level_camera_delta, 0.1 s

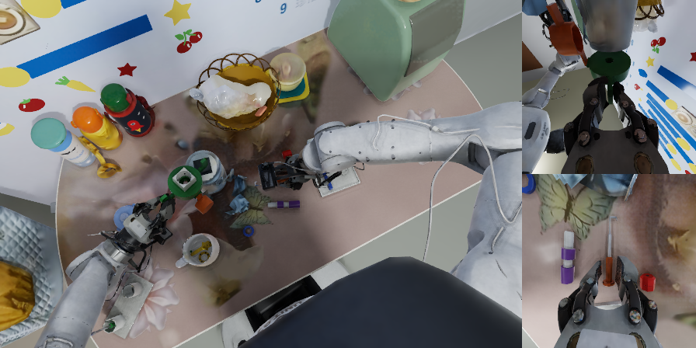R 61 895 220, -44 89 -9, -21 0 98, 25. L -229 762 137, 68 -7 73, -73 -1 68, 8. Camera 914, 0 97 26, 100 0 0

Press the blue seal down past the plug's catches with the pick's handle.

R499501499500500500503 L500500500500500500492
